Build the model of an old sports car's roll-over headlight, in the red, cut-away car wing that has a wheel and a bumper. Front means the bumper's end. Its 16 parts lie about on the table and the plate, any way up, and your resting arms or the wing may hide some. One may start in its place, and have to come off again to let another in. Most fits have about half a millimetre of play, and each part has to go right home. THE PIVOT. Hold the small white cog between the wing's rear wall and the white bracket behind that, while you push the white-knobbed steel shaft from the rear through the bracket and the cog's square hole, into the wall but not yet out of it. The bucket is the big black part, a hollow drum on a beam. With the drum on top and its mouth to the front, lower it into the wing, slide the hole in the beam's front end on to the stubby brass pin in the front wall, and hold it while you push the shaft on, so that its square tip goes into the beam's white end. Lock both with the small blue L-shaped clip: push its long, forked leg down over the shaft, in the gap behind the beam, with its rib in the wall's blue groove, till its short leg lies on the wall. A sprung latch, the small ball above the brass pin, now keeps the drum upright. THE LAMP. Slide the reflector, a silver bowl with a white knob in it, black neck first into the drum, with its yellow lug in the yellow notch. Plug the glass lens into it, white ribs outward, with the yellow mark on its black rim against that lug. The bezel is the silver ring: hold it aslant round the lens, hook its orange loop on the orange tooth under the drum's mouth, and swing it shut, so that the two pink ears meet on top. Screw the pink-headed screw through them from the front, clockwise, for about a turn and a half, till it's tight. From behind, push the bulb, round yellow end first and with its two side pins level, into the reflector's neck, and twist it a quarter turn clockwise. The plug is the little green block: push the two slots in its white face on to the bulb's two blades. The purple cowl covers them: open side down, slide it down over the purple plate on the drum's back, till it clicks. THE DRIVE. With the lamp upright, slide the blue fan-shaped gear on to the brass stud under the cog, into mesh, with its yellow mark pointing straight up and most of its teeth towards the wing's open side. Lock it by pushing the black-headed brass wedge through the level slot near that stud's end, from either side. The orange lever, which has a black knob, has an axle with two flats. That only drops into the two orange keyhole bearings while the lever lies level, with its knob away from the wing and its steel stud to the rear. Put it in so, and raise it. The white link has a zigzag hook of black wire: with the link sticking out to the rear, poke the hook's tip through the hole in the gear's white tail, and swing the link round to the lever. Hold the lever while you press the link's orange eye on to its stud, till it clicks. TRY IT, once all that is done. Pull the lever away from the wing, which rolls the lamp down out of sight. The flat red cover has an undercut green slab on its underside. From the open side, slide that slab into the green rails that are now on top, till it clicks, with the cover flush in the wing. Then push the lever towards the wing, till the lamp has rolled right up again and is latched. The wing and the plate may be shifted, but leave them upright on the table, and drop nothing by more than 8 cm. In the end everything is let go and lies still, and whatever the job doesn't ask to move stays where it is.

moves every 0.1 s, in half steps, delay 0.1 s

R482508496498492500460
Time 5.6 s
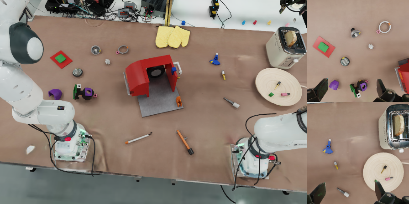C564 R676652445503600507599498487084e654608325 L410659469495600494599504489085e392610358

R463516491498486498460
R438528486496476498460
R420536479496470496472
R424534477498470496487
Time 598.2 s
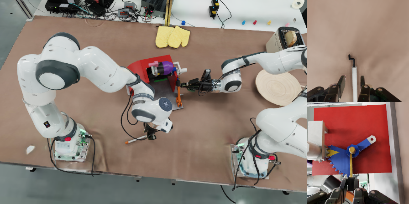C564 R556750405400499500499600500013e689657374 L499768331473596491535501406028e433621352

R502508500 L493528495
R502508500 L495526494
R502508500 L496522496
R500508502 L496520498
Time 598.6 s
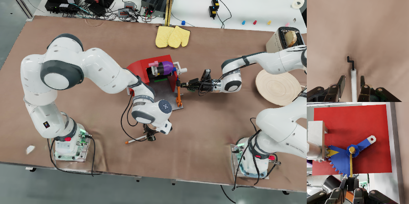C564 R556750405400499500499600500013e689657374 L498772330472596491535502406028e435623352

R500508502 L496512498
R500506504 L498506500
R500506504
R499506506
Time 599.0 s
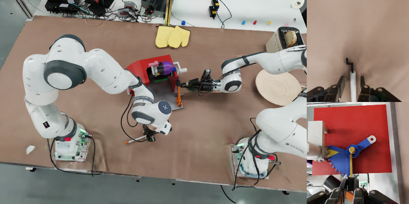C564 R556750405400499500499600500013e689657374 L498774330472596491535501406028e436624353

R499506508
R499504510
R497504512
R497504512
R497504512
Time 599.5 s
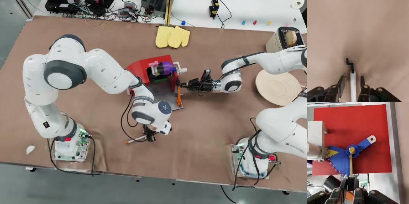C564 R556750405400499500499600500013e689657374 L498774330472596491536502407028e436624353

R497504512
R497504512
R497504512
R497504512
R497504512
R497504512
R497504512
R497504512
R497504512
R497504512
R497504512
R500506502 L498498500500500500472
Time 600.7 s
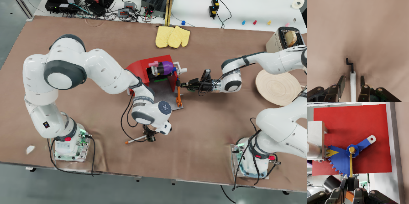C564 R556750405400499499499600500013e689657374 L498774330472596491536502407028e436624353

R503506494500500498490 L498498500500500500472
R505506489 L498498500500500500474
R505508486 L498500500500500500489
R505508486 L498482500500500500491
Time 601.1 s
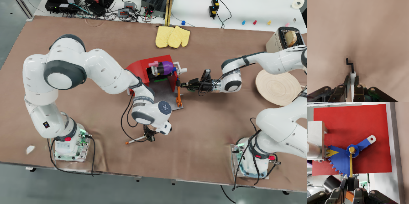C564 R556750405400499499499600500013e689657374 L498774330472596491536502407009e436624353

R505506486 L498464500500500500491
R505504486 L498442502500500502491
R503502486 L498428500
R501500486 L494424499
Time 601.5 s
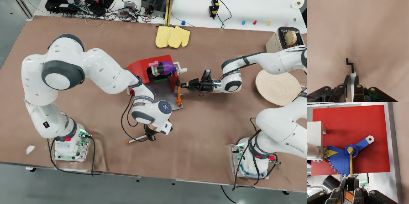C564 R556751405400499500499600499013e689657374 L499771330473596492535503407009e434623352

R501500488 L494432497
R501500488 L491442495494500503491
R501500488 L489454493492502503491
R501500488 L489462493492502505491
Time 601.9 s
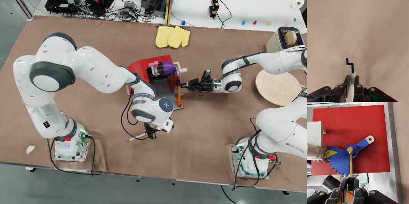C564 R556751405400499500499600499013e689657374 L500763331474596494536505407009e429619349

R501500488 L487466491492502505491
R501498488 L487468491492502505491
R501498488 L487466491490502505491
R499496490 L489466491490502505491
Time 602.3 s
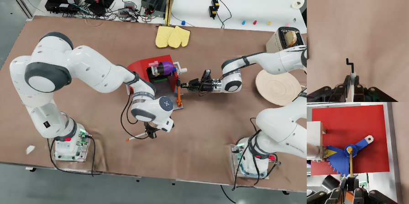C564 R556751405400500500500600499013e689657374 L500760331474596495536505407009e427617347

R499496492 L489470493492502505491
R501496492 L489476493492502505491
R501496492 L489480491492502505491
R499496492 L489484489490502505491
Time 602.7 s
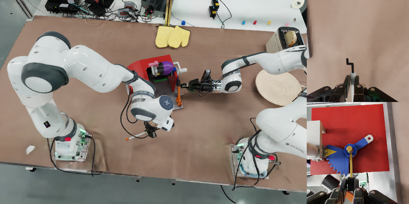C564 R556751405400500500500600499013e689657374 L500758332474596495536505407009e426617347

R499496492 L491484489490502505491
R499496492 L491486489490502505491
R501496492 L491486489490502505491
R501496492 L491486489490502505491
R501496494 L491486489490502505491
R501496494 L491486489490502505491
R502496496 L493486493492502503491
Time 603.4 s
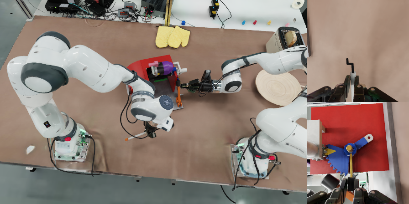C564 R556751404400500499500600499013e689657374 L499758330472596493536504407009e426616347

R502496496 L498488498
R502496496 L502492500
R502496496 L502494500
R502496496 L502498498
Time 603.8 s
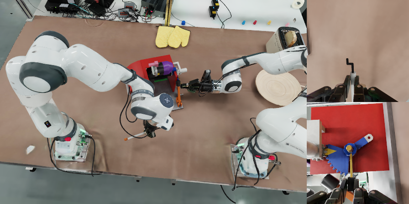C564 R556751404400500499500600499013e689657374 L499756331472596492535502406009e425616347

R502496496
R502496496
R502496498
R502496498
R502496500
